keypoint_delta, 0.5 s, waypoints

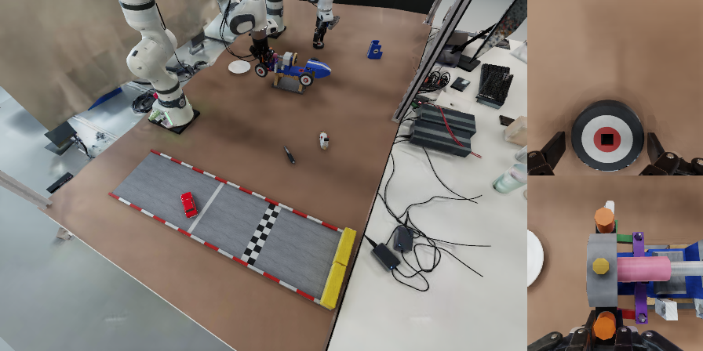R -13 729 1227, 10 97 23, 93 0 -38, 23. L 359 854 1648, 0 100 0, -54 0 -84, 87. Camera 869, -1 83 56, 100 2 0

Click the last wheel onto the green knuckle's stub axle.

R500500500521500491478500509 L502506498497500497503499504
